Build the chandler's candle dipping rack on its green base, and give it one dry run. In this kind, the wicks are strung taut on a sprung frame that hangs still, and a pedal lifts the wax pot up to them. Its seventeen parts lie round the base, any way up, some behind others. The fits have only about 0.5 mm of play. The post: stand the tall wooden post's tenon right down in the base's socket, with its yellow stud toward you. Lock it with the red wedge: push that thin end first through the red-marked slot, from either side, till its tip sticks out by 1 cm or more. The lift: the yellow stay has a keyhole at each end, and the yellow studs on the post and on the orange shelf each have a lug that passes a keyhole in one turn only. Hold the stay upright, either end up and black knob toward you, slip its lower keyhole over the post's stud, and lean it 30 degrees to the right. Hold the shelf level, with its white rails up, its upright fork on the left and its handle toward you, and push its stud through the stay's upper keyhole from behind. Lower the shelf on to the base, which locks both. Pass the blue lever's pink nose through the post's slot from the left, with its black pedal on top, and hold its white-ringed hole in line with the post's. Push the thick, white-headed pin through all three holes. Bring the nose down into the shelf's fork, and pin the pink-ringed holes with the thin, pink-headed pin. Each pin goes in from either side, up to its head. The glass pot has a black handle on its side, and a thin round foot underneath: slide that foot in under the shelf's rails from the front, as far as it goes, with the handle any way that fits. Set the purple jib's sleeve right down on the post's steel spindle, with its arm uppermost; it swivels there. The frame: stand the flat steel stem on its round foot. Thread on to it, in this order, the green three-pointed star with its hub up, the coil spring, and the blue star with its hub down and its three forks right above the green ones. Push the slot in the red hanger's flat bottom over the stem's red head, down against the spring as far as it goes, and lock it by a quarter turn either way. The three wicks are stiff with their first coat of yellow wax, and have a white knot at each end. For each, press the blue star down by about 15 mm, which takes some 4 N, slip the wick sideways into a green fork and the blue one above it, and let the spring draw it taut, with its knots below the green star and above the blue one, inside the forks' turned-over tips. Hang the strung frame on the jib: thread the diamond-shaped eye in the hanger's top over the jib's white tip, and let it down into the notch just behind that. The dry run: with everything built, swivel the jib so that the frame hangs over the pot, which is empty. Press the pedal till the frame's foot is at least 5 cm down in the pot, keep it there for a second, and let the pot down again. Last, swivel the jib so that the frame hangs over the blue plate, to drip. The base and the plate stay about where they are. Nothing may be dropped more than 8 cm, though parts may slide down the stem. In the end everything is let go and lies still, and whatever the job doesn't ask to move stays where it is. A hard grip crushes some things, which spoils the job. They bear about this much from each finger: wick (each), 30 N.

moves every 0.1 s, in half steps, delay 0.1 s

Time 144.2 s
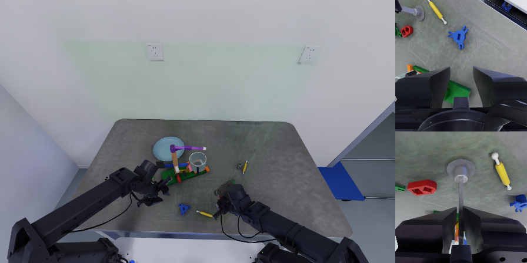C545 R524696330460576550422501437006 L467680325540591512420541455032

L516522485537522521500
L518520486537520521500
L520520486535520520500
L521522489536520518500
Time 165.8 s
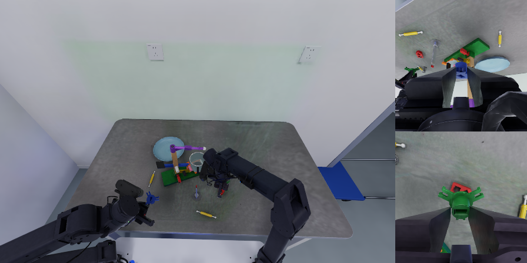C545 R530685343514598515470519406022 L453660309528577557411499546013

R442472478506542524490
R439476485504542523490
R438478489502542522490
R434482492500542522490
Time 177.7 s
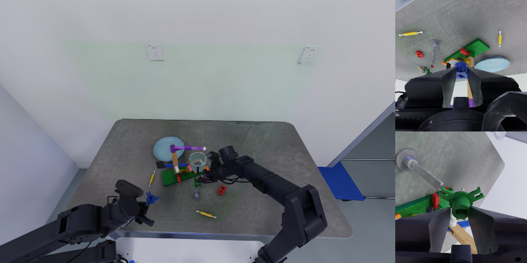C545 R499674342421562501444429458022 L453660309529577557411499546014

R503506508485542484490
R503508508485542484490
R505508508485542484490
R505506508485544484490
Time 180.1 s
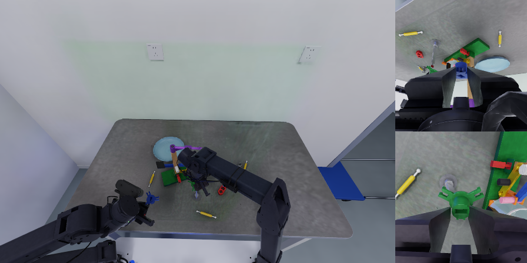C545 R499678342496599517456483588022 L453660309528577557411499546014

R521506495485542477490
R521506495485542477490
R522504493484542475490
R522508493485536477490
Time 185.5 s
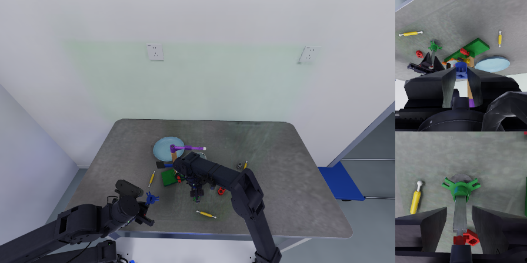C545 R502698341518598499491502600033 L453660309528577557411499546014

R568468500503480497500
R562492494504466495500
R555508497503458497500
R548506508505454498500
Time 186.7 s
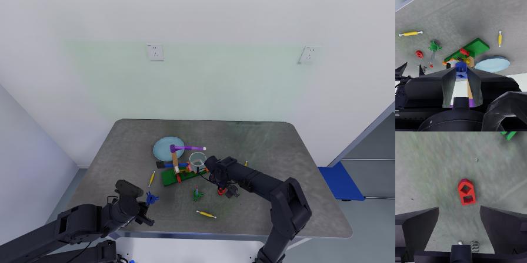C545 R534696345517597517431499572055 L453660309528577557411499546014

R538502540510454497500
R536502541507454498500
R532502544507452498500
R532500546509452499500
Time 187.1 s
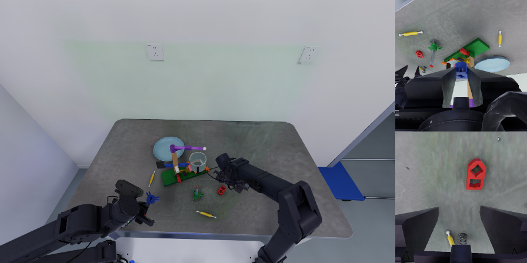C545 R542697351513596524414499552055 L453660309528577557411499546013

R530500550509452499500
R530500552509452499500
R528502556509452499500
R527500557509452499500
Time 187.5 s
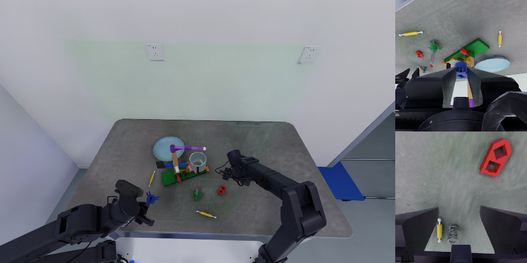C545 R549698358508595529405499530055 L453660309528577557411499546013

R525498563511452500500
R524496567511452500500
R521496568510456502500
R515496561510460502500
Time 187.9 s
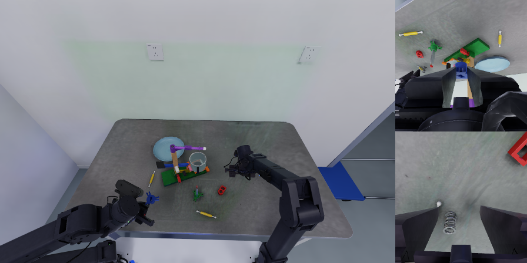C545 R556700368500595532400500500055 L453660309528577557411499546013

R510496553510468502500
R503496544508474501500
R500494539507480503500
R498494533507484503500
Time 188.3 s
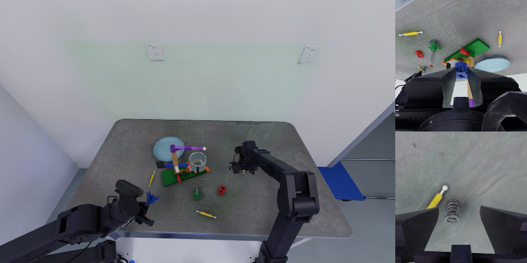C545 R559700374496594534401501484055 L453660309528577557411499546013

R498494529505486504500
R496494526505488504500
R497494525505490504500
R497496525505490504500
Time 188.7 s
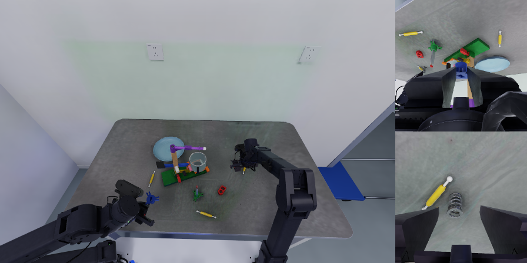C545 R561700379493594534403502475055 L453660309529577557411499546013

R495496524505490504500
R494494517505492504500
R491494512505496504500
R491494512505498504500
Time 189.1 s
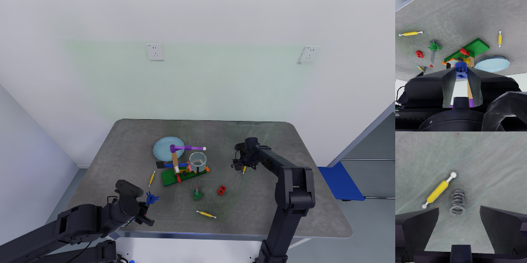C545 R561701381492594534404502471055 L453660309529577557411499546013

R491494512504498506500
R491494512505498504500
R494496511
R497496507
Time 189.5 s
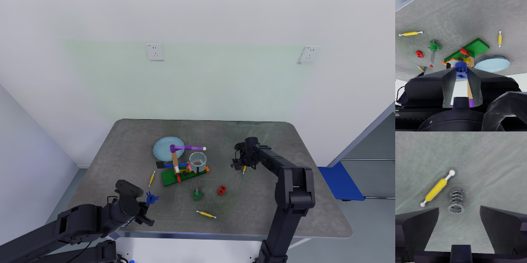C545 R561700381491593535404501471055 L453660309529577557411499546013

R499498504
hold
hold
hold
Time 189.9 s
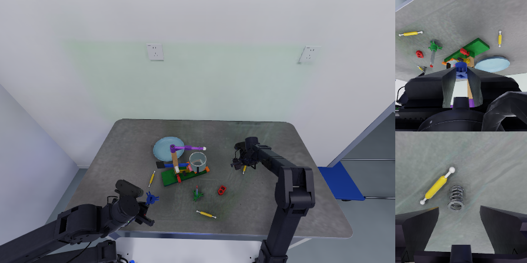C545 R560700382490593536404501471055 L453660309529577557411499546013

hold
R497518507
R494538515
R495544518
R494538515
R496526511
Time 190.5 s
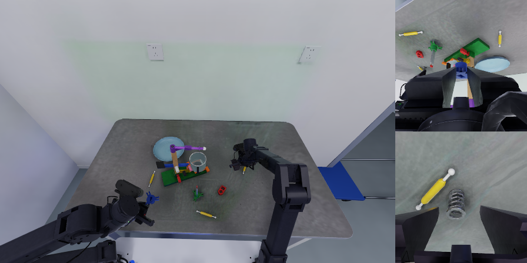C545 R560705384490593536404501470055 L453660309529577557411499546013

R497518507
R499508504
R497504501
R498502499499502502460
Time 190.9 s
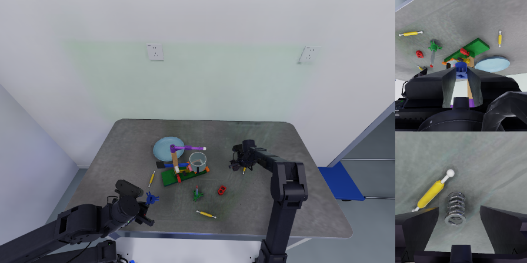C545 R559709386490593536404501470055 L453660309529577557411499546013

R498502499499502502460
R498502499500500500460
R500502500500500500477
R500502500500500500477
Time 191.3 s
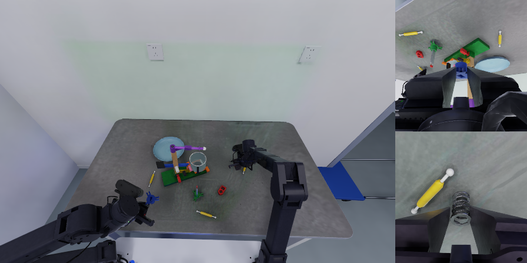C545 R559709386490593536405501470024 L453660309529577557411499546013

R501502498498500499477
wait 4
R501478498
R499456497
R500438500
R501430503
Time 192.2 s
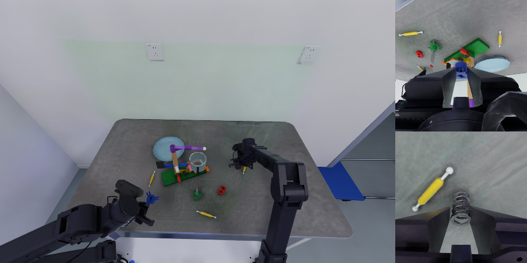C545 R559705385490593534405501470024 L453660309529577557411499546013

R502456501
R503480499
R502494501
R501494503
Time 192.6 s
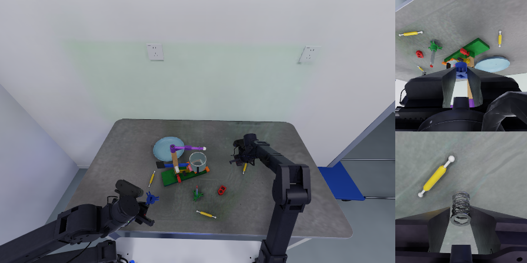C545 R559699385490593535405501470024 L453660309529577557411499546013

R501494503
R501494503
R501494503
R501496503
R501496503
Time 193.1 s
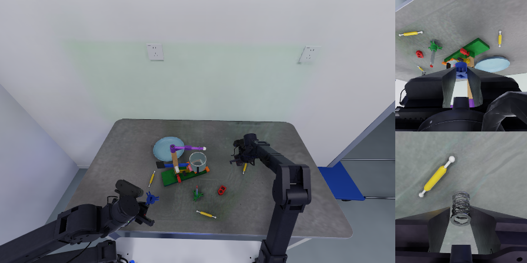C545 R559698385490593535405501470024 L453660309529577557411499546013

R501498503
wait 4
R500488477497502501490
R501476451496504500490
R485472437493506502490
R467476434493506502490
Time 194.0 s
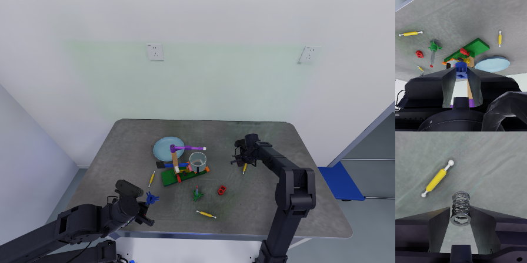C545 R559694381490593536404501472024 L453660309529577557411499546013

R451480437493504502490
R452480441494504500490
R450482447494506498490
R450484447494506498490
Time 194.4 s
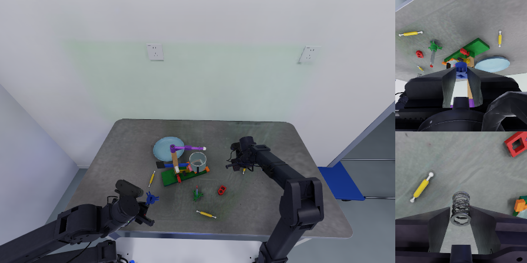C545 R552689372490594534404500473024 L453660309529577557411499546013

R447484448496506499490
R447484448496506499490
R446486452496506499490
R445486453496506499490
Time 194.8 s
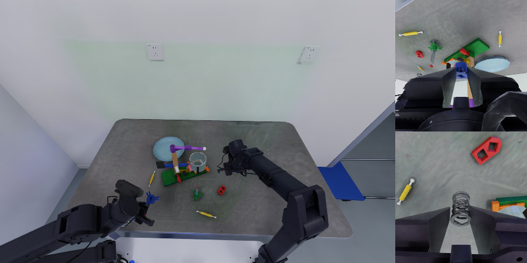C545 R541685363492594534403500475024 L453660309529577557411499546013

R447488454498506499490
R444486455498506499490
R444488457498506499490
R443486459499506497490
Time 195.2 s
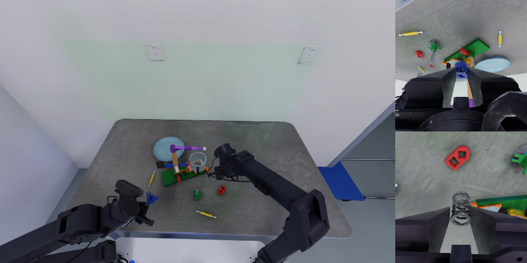C545 R528681354492594533403500477024 L453660309529577557411499546013

R443484465501506498490
R442484467501506498490
R442488467501506498490
R445488471501506498490
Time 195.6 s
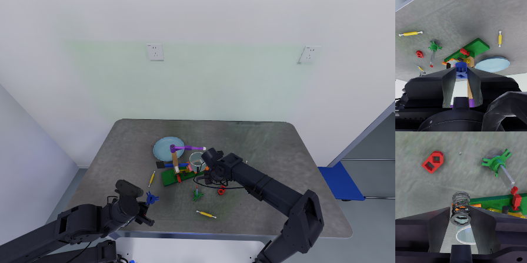C545 R517678348492594534402500478024 L453660309529577557411499546013

R466492483
R473496487
R476496491501504496490
R470496489
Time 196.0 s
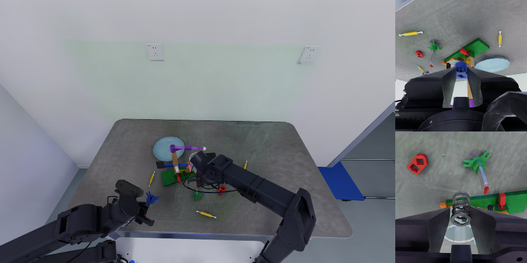C545 R507676344492593535402499480024 L453660309529577557411499546013

R476496491
R489500494
R493504495
R493506497
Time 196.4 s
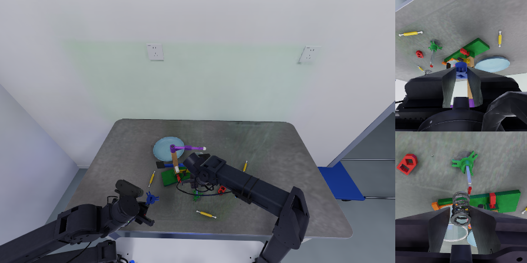C545 R502675342492593536402499480024 L453660309529577557411499546013

R491506496
R491506496
R491506496
R491508496501502496490
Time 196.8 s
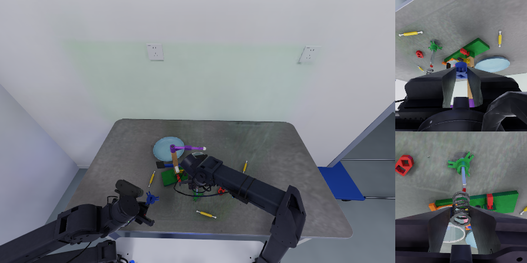C545 R500676342492593535402499481024 L453660309529577557411499546013

R496506499
hold
R503500503
R503500503
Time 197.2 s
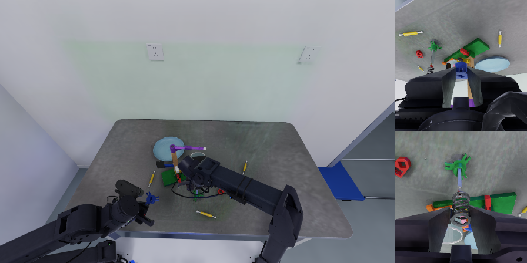C545 R498677341493593535402500481024 L453660309529577557411499546013

hold
hold
hold
hold
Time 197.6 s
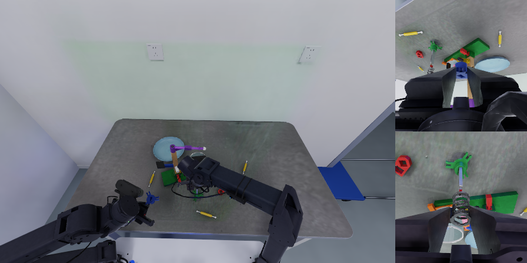C545 R499677341494593536402501481024 L453660309529577557411499546013

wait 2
R502506501500502500490
R502510501497504501490
R500516500
R500520500
R498520499
R498516499
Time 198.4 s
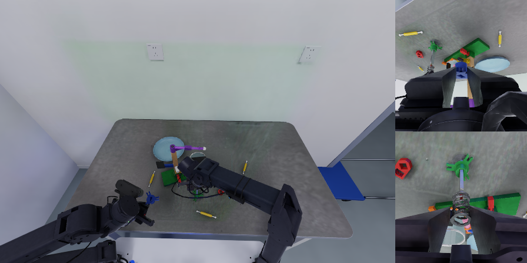C545 R499679341495593536401501483024 L453660309529577557411499546013

R498516499
R500518500
R500520500
R498518499
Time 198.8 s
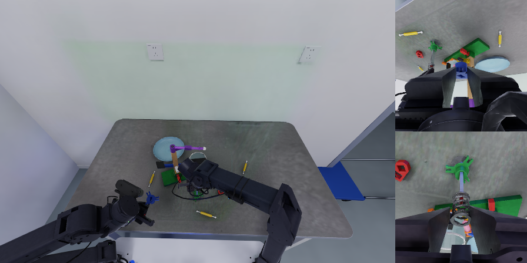C545 R499682341495593536401501483024 L453660309529577557411499546013

R498518499
R498520499
R498520499
R498518499
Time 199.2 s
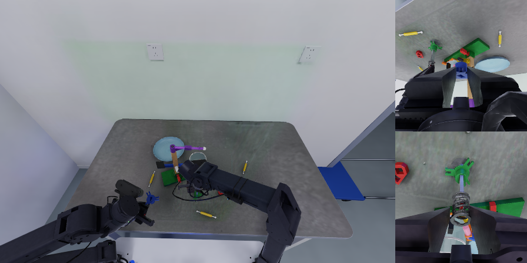C545 R499685341495593536401501483024 L453660309529577557411499546013

R498518499
R500518500
R500520500
R498518499
